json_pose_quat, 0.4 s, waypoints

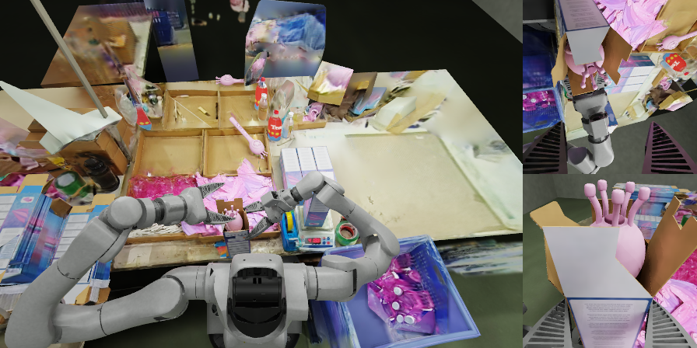R 268 51 278, -24 78 -58, 96 29 0, 102. L 250 102 500, 46 -64 -61, 89 32 32, 108. Camera -173 9 1280, 56 -2 -82, 0 -100 3
{"right": {"position": [0.268, 0.051, 0.278], "rotation": [0.369, -0.528, -0.715, -0.272], "gripper": 0.102}, "left": {"position": [0.250, 0.102, 0.500], "rotation": [0.424, 0.570, 0.694, -0.115], "gripper": 0.108}}

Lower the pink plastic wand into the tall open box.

{"right": {"rotation": [0.368, -0.528, -0.715, -0.273], "gripper": 0.094}, "left": {"position": [0.251, 0.102, 0.502], "rotation": [0.426, 0.570, 0.693, -0.114], "gripper": 0.110}}
